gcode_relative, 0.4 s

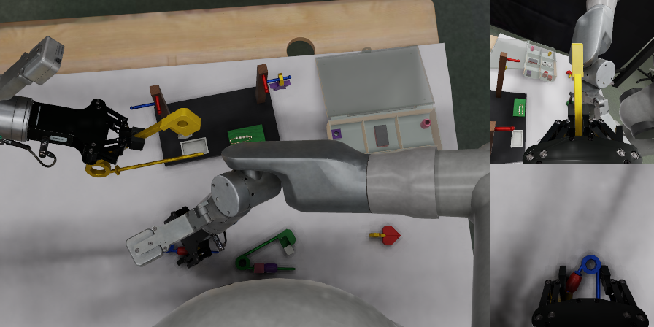R 224 114 37, -21 47 -86, 91 41 0, 44. L 349 138 291, -19 -94 -27, -91 7 42, 8. Camera 133 11 1190, 19 -2 -98, -8 -100 0

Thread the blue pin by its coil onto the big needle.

T1 G91 G1 X5.2 Y2.7 Z-0.7 A0.1 B0.2 C0.2 S0.0
T2 G91 G1 X0.0 Y0.0 Z0.0 A0.0 B0.0 C0.0 S0.0
